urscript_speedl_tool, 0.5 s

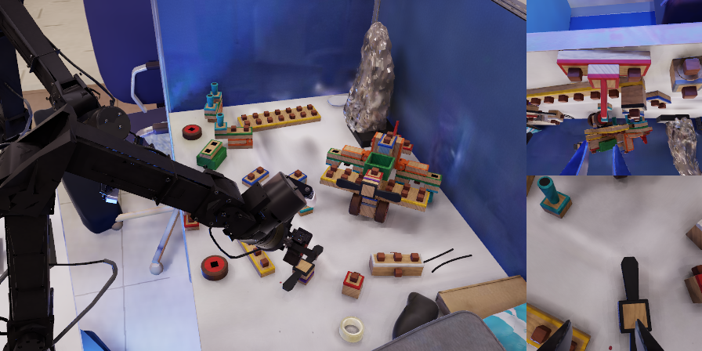R 48 653 621, 40 76 51, 79 0 -61, 46. L -194 638 776, 71 70 9, -12 0 99, 19. Camera 740, 0 63 78, 100 0 0

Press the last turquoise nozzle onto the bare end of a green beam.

speedl(in_tool([0.074, -0.099, 0.060, -0.31, 0.27, 0.25]), a=5) # right
rq_move(109) # right
speedl(in_tool([0.000, 0.000, 0.000, 0.00, 0.00, 0.00]), a=5) # left
rq_move(196) # left
